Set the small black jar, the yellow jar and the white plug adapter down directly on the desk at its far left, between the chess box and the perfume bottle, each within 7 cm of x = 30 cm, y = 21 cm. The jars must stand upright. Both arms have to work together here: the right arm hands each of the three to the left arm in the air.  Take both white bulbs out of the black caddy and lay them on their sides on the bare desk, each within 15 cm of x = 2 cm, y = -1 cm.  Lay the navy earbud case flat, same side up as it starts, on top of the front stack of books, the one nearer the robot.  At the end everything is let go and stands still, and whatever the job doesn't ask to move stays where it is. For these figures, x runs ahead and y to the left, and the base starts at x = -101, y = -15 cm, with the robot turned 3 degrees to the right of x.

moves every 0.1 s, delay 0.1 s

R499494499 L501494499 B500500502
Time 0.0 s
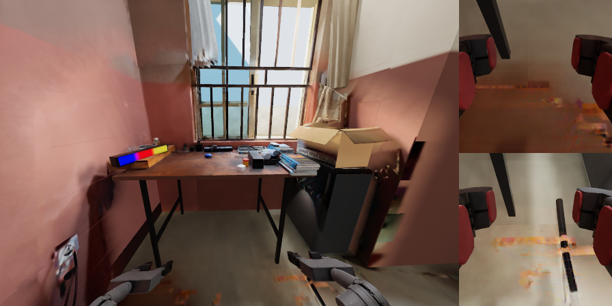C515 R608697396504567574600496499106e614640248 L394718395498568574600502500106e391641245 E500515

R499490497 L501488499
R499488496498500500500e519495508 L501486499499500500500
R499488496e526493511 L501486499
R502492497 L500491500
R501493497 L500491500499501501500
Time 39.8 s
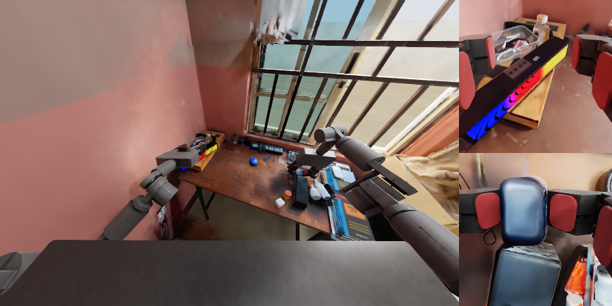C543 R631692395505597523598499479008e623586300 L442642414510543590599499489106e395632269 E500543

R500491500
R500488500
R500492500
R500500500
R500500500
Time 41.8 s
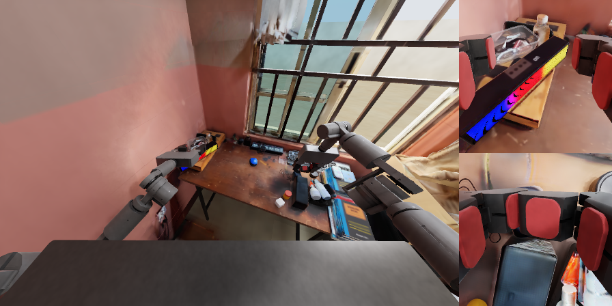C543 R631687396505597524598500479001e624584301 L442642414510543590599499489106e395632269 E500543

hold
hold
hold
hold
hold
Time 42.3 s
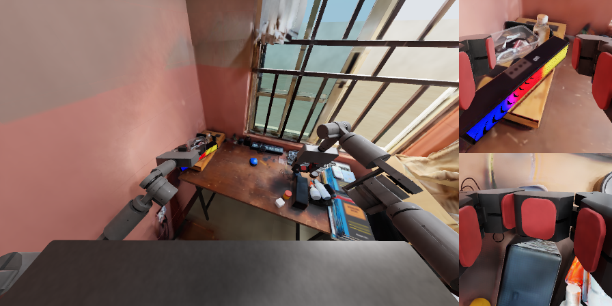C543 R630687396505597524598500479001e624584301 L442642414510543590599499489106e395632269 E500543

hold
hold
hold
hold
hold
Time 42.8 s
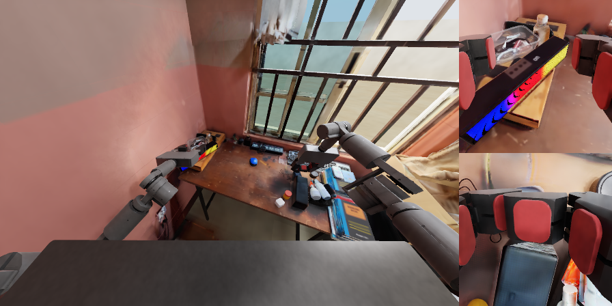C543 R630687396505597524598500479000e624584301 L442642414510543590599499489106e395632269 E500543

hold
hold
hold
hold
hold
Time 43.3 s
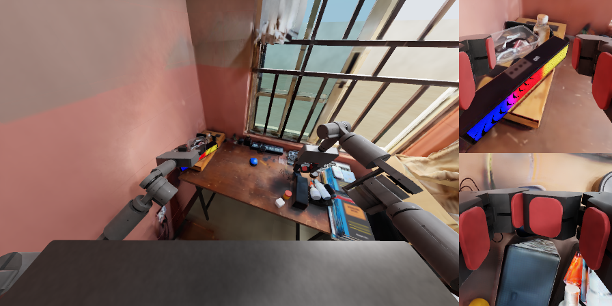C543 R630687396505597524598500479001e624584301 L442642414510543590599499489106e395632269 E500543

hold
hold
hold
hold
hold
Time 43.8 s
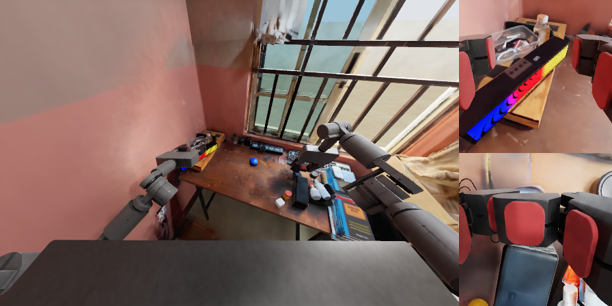C543 R630687396505597524598500479001e624584301 L442642414510543590599499489106e395632269 E500543

hold
hold
hold
hold
hold
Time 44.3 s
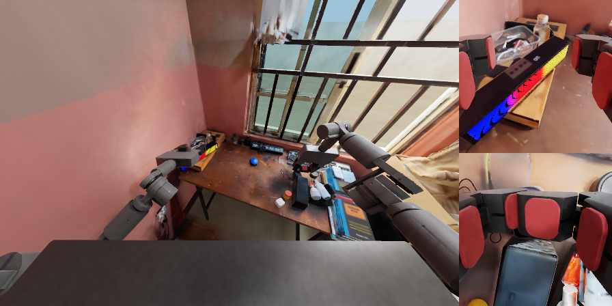C543 R631687396505597524598500479001e624584301 L442642414510543590599499489106e395632269 E500543

hold
hold
hold
hold
hold
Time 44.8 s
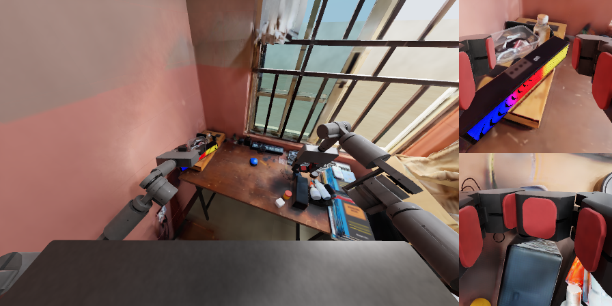C543 R630687396505597524598500479001e624584301 L442642414510543590599499489106e395632269 E500543

hold
hold
hold
hold
hold
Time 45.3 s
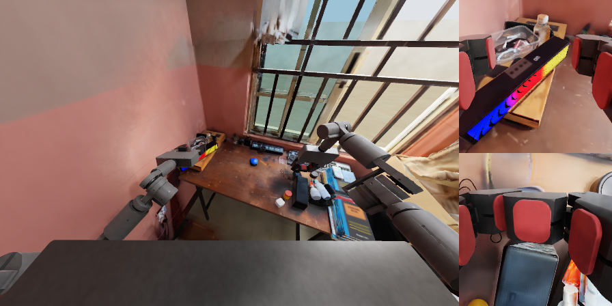C543 R630687396505597524598500479000e624584301 L442642414510543590599499489106e395632269 E500543

hold
hold
hold
hold
hold
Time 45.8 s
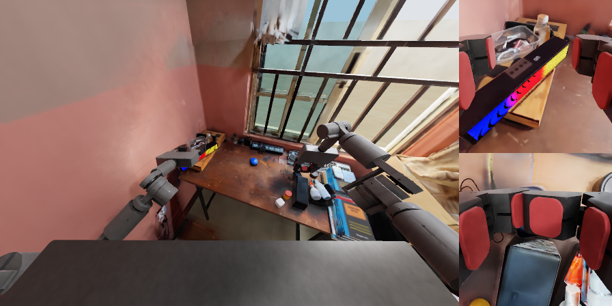C543 R630687396505597524598500479001e624584301 L442642414510543590599499489106e395632269 E500543

hold
hold
hold
hold
hold
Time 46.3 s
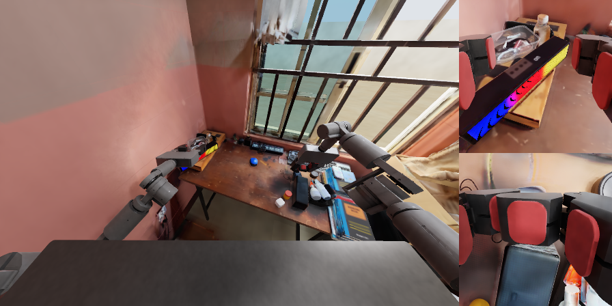C543 R630687396505597524598500479001e624584300 L442642414510543590599499489106e395632269 E500543

hold
hold
hold
hold
hold
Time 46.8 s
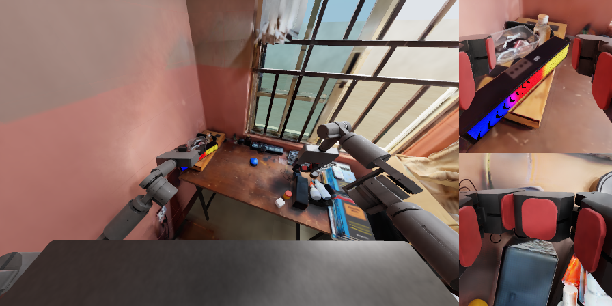C543 R631687396505597524598500479000e624584300 L442642414510543590599499489106e395632269 E500543

hold
hold
R500500500500500500540
R500500500500500500540
R500500500500500500540
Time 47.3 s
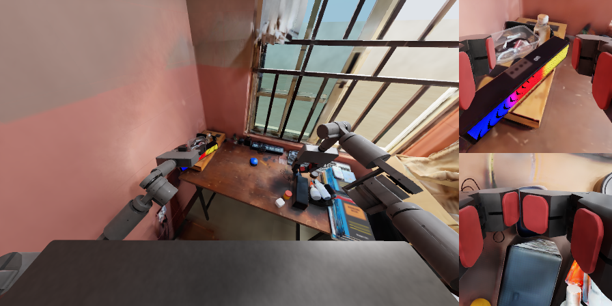C543 R630687396505597524598501479023e624584301 L442642414510543590599499489106e395632269 E500543

R500500500500500500540
R500500500500500500540
R500500500500500500535
R500499500500500500531
R500500500500500500507
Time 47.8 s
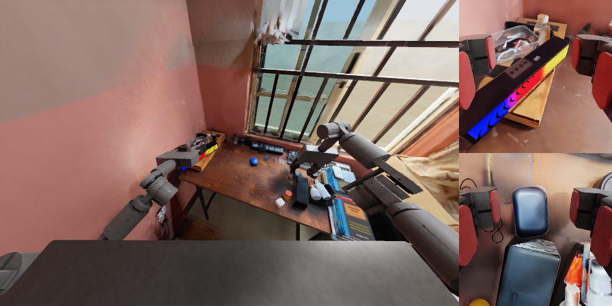C543 R630687396505597524598500479104e624584300 L442642414510543590599499489106e395632269 E500543

hold
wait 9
R499502498500499500494
R497504497500498500494
R497505497
R498504497500499500510
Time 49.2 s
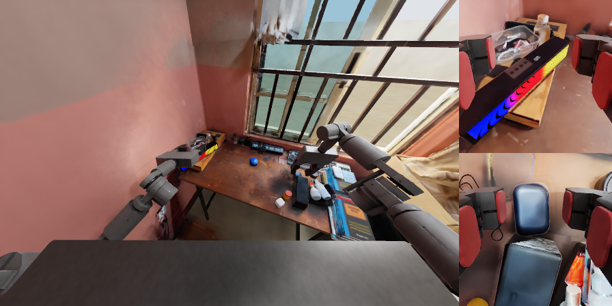C543 R629689395505597524598500481092e625586300 L442642414510543590599499489106e395632269 E500543

R499504497
R499503498500498500500
R498503498500498500512
R498503499
R499503499
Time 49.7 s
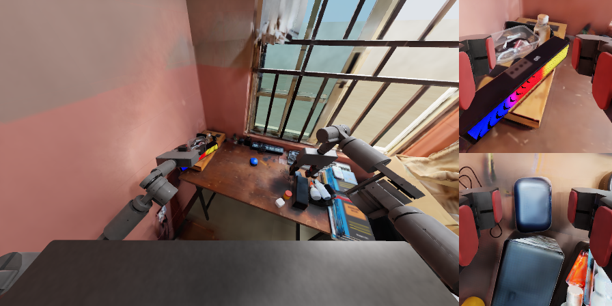C543 R629690394504597524599500483091e627588298 L442642414510543590599499489106e395632269 E500543

R499503499500499500513
R499504499
R499504500
R499503500500499500511
R499502500
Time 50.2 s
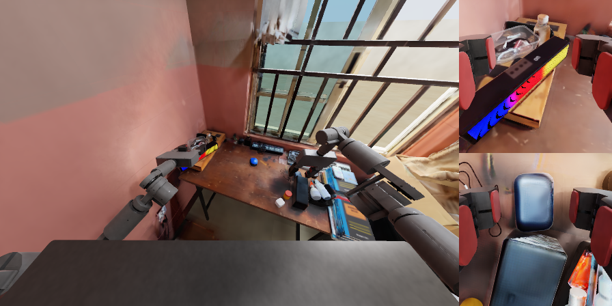C543 R628692393504597524599500484097e627589298 L442642414510543590599499489106e395632269 E500543

R500503500
R500504501500500500509
R500504501
R500502501500500500506
R500501501500500500510
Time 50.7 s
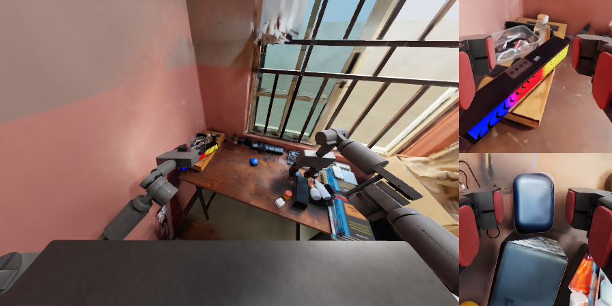C543 R629694393504597524599500484096e626589298 L442642414510543590599499489106e395632269 E500543

hold
R499500500500500500506
R500500500500500500508
hold
R500499500500500500510
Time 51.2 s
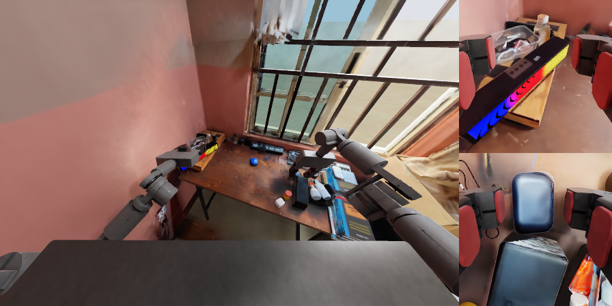C543 R629695393504597524599500484093e626589298 L442642414510543590599499489106e395632269 E500543

hold
hold
R500500500500500500509
hold
hold
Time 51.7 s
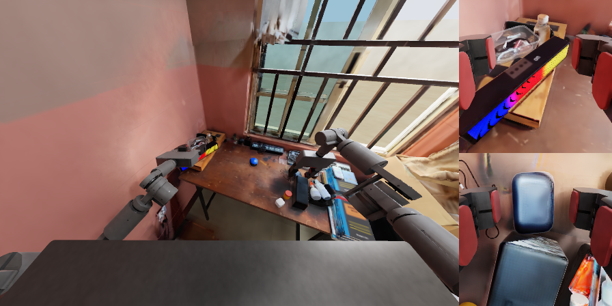C543 R629695393504597524599500484093e626589298 L442642414510543590599499489106e395632269 E500543

R500500500500500500510
hold
hold
R500500500500500500510
hold
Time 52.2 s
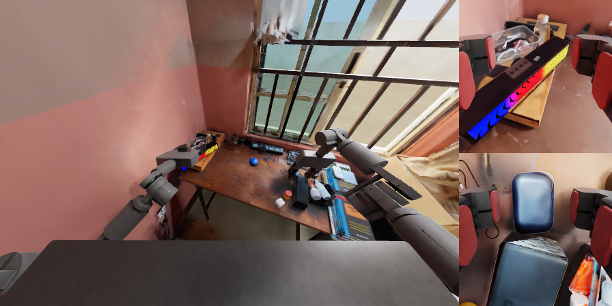C543 R629695393504597524599500484100e626589298 L442642414510543590599499489106e395632269 E500543

hold
R500500500500500500511
hold
hold
R500500500500500500513
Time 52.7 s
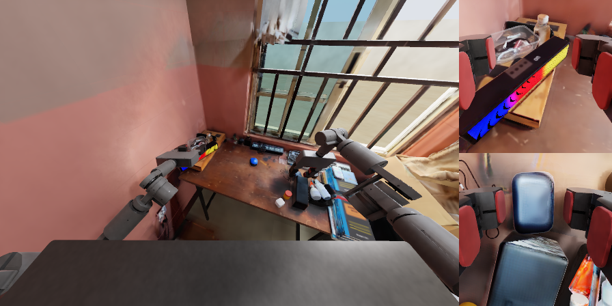C543 R629695393504597524599500484093e626589298 L442642414510543590599499489106e395632269 E500543

hold
hold
R500499500500500500512
hold
hold
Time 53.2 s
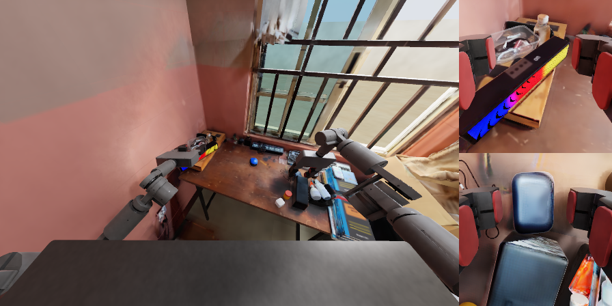C543 R629695393504597524599500484091e626589298 L442642414510543590599499489106e395632269 E500543

R500500500500500500512
hold
hold
R500500500500500500510
hold
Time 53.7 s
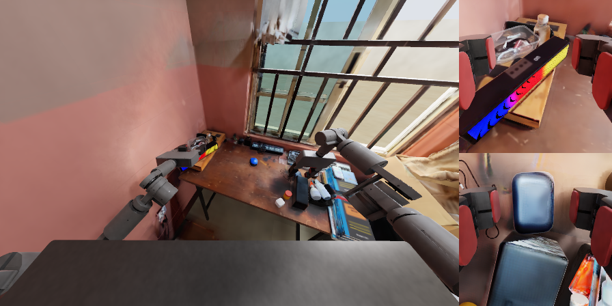C543 R629695393504597524599500484097e626589298 L442642414510543590599499489106e395632269 E500543

R500500500500500500505
R500500500500500500509
hold
R500500500500500500507
R499499500500500500509
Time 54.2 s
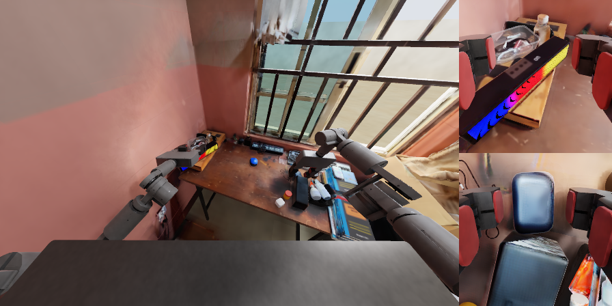C543 R629695393504597524599500484097e626589298 L442642414510543590599499489106e395632269 E500543

R500500500
R500500500500500500508
R500499501501500500509
hold
R500500500500500500509
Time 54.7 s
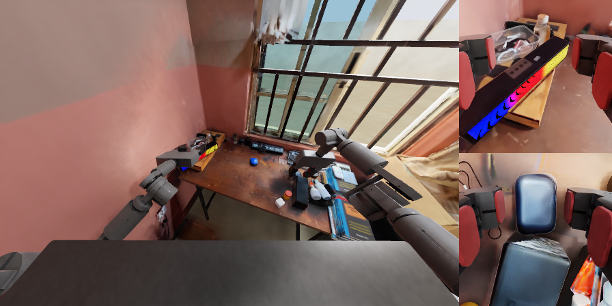C543 R628694394504597524599500485093e626589298 L442642414510543590599499489106e395632269 E500543

R500500500500500500506
hold
R500500500500500500510
hold
hold
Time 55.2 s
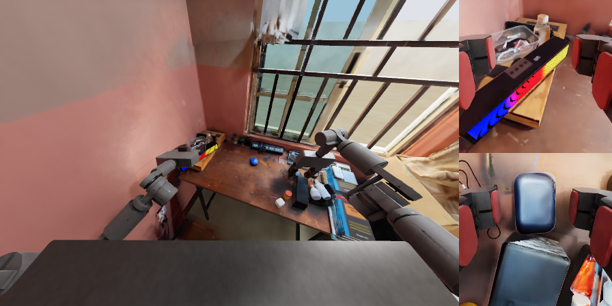C543 R628695393504597524599500485092e626589298 L442642414510543590599499489106e395632269 E500543

R500500500500500500510
hold
hold
R500500500500500500513
hold
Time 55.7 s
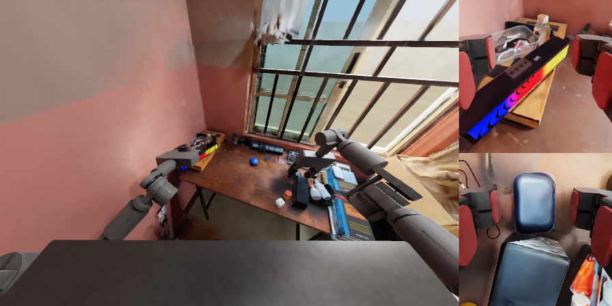C543 R628695393504597524599500484099e626589298 L442642414510543590599499489106e395632269 E500543

hold
R500500500500500500514
hold
hold
R500500500500500500510
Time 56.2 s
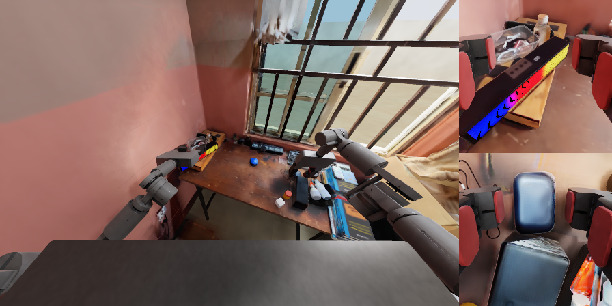C543 R628695393504597524599500484095e626589298 L442642414510543590599499489106e395632269 E500543

hold
R500499500500500500505
R500500500500500500509
hold
R500499500500500500508
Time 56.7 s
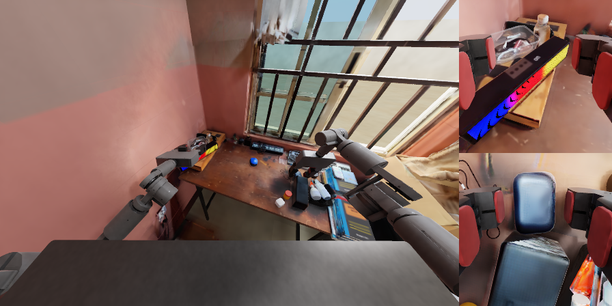C543 R628695393504597524599500484092e626589298 L442642414510543590599499489106e395632269 E500543

R500499500500500500506
hold
R500500500500500500509
R500500500500500500507
hold
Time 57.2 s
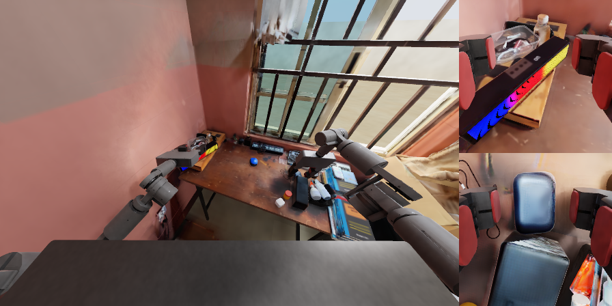C543 R628695393504597524599500484094e626589298 L442642414510543590599499489106e395632269 E500543

R500500500500500500509
R500500500500500500506
hold
R500500500500500500509
R500500500500500500505
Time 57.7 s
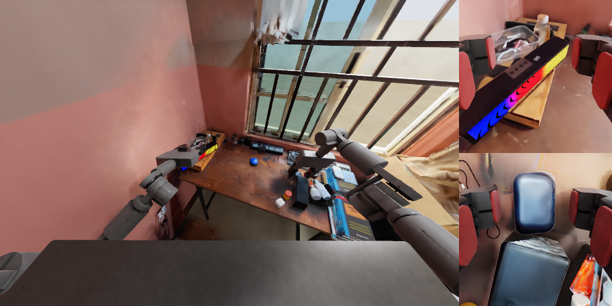C543 R628695393504597524599500484100e626589298 L442642414510543590599499489106e395632269 E500543

hold
R500499500500500500510
hold
hold
R500500500500500500510
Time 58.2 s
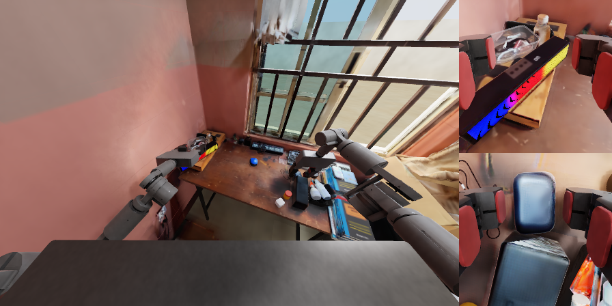C543 R628695393504597524599500484093e626589298 L442642414510543590599499489106e395632269 E500543

hold
hold
R500500500500500500512
hold
hold
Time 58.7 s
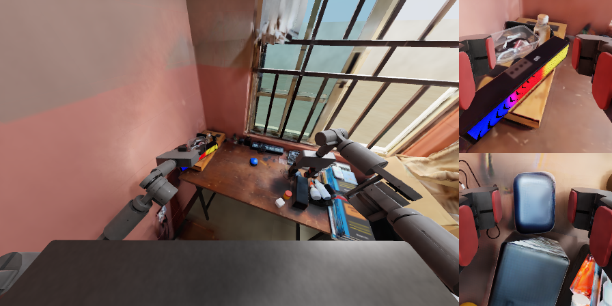C543 R628695393504597524599500484091e626589298 L442642414510543590599499489106e395632269 E500543

R500500500500500500514
hold
hold
R500500500500500500511
hold
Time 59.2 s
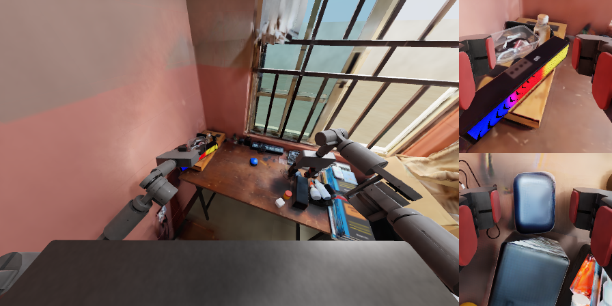C543 R628695393504597524599500484097e626589298 L442642414510543590599499489106e395632269 E500543

R500499500500500500505
R500500500500500500510
R500500501502499500500
R500499501504499500507
R501500500504499499509
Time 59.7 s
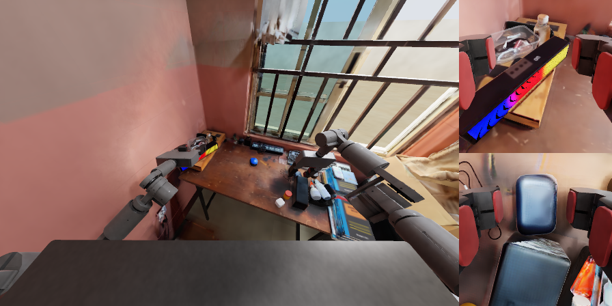C543 R628694394504596526599500486097e628591296 L442642414510543590599499489106e395632269 E500543

R501500501505499499500
R500499502505499499509
R500499501505499499507
R500500501503499500483
R500502500501500500495
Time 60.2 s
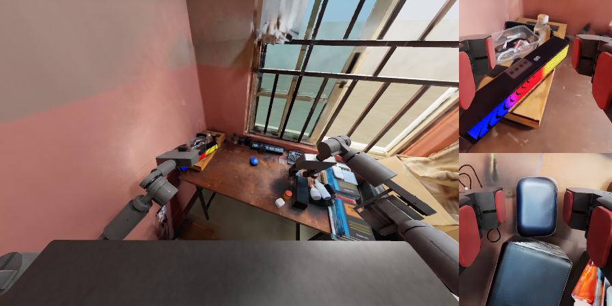C543 R628695394505594533599500487074e634596290 L442642414510543590599499489106e395632269 E500543

R500502501500500500507
R500501501500500500483
R499500501501500500490
R499501501
R499502501
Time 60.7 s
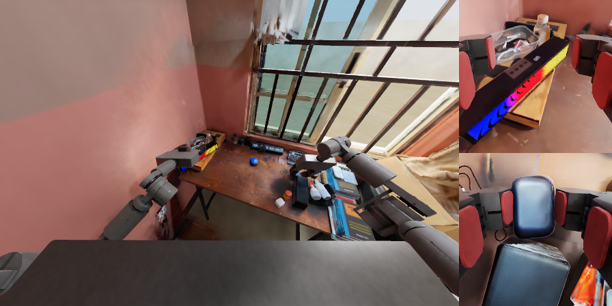C543 R628695395505594534599500487056e634597290 L442642414510543590599499489106e395632269 E500543

R499502501500499500490
R500502502500499500481
R499502502501500500494
R499502501501500500513
R500501501500500500494e503496500
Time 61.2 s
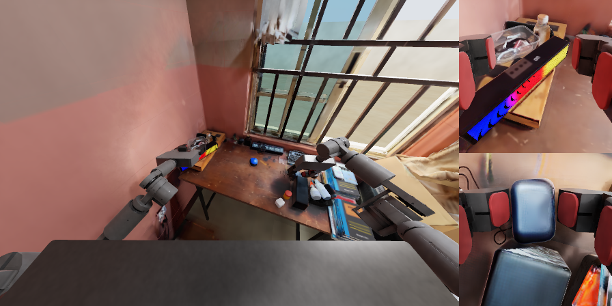C543 R629697396505594534599500487039e634597290 L442642414510543590599499489106e395632269 E500543

R499502501500500500495e503496501
R499502502
R499503501501499501496
R499503501
R499503501
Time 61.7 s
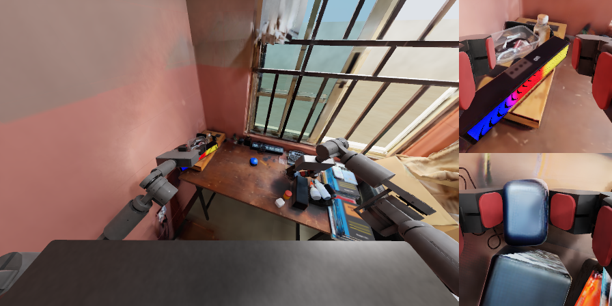C543 R629698396505594534599500487020e634596290 L442642414510543590599499489106e395632269 E500543

R499501501500500500494
hold
hold
hold
hold
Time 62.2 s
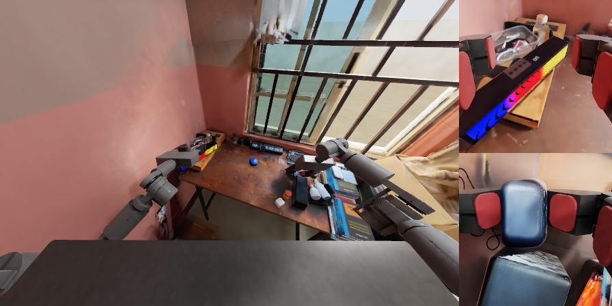C543 R629699397504594534599500487015e633596291 L442642414510543590599499489106e395632269 E500543

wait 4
R499496500
R500492501
R500490502
R500489503
R499494502
R499498500
hold
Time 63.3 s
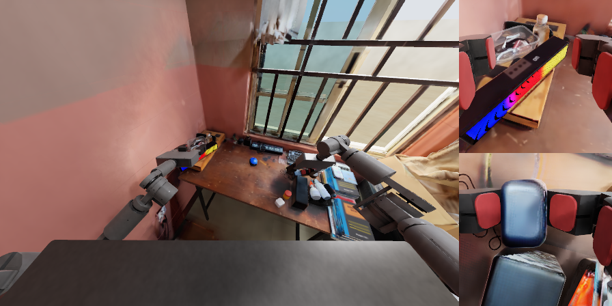C543 R629695397505594534599500487015e634595291 L442642414510543590599499489106e395632269 E500543

hold
hold
R499494500
R499490500
R500488500
R500488500
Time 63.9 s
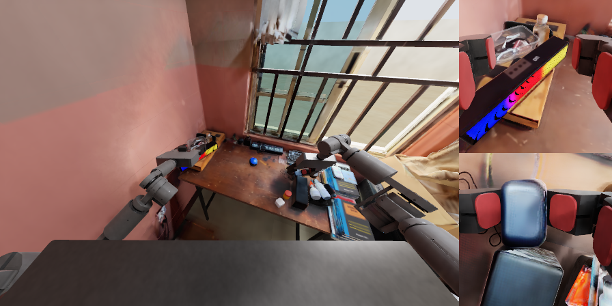C543 R629693397505594534599499487015e634594291 L442642414510543590599499489106e395632269 E500543

R499488500
R500488500
R500487500
R500488500
R500488500
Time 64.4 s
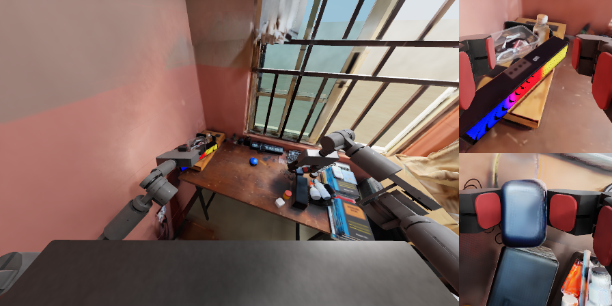C543 R629687397505594534599499487015e635592292 L442642414510543590599499489106e395632269 E500543

R499488500
R499493500
R500497500
hold
hold
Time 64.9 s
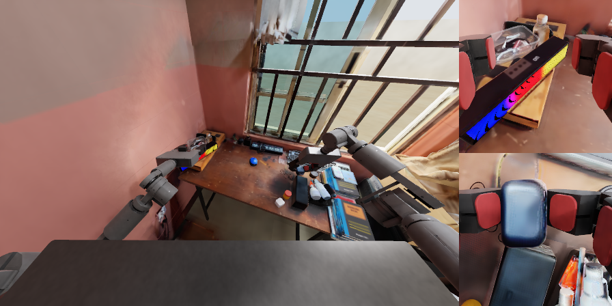C543 R629683397505594534599500487015e636590292 L442642414510543590599499489106e395632269 E500543

hold
R499499501e499501500
R497497502501500499497e498502500
R495492504502500498497e497505500
R494488505503500498497e494507500
R494484507504501498497e492510499
R495480509505502498497e490512499
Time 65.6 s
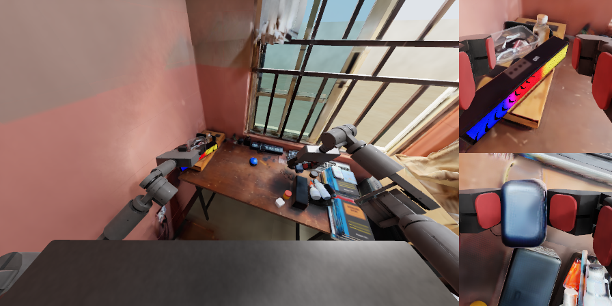C543 R627679399507593537599498487015e634593292 L442642414510543590599499489106e395632269 E500543

R497476509506503498497e489513499
R501472509507505498497e487515498
R506468507508508498497e485517497
R512466504509512499497e485518496
R520466499510515501497e484519495
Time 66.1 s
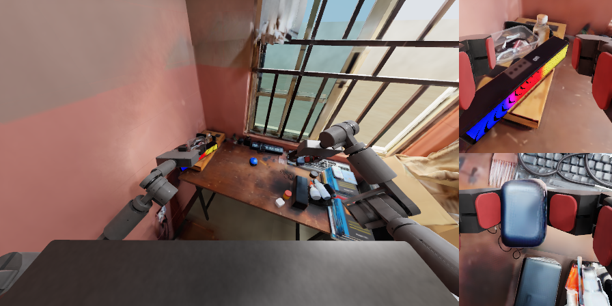C543 R627664404514587548597497477015e627600292 L442642414510543590599499489106e395632269 E500543

R529468492510517502497e482521493
R536473483509520504497e480520493
R544480473507524505497e480519493
R549488460506528507497e479518492
R551498448505529508497e478520489
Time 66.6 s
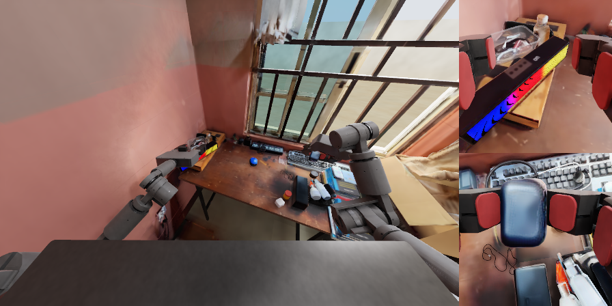C543 R645649395529579554582509443015e618611288 L442642414510543590599499489106e395632269 E500543

R549507437503530509497e479519488
R545518427501531510497e479517488
R538526419500532511497e478517487
R529532414498531511497e480515487
R520534411497530511497e481513487
